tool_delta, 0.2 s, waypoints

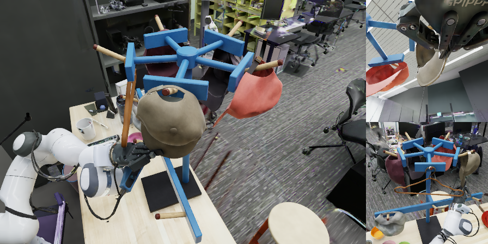R -67 496 428, 85 -44 -29, -31 3 -95, 5. Camera 1039, 0 67 75, 100 0 0

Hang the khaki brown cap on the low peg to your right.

R511526519495503498495
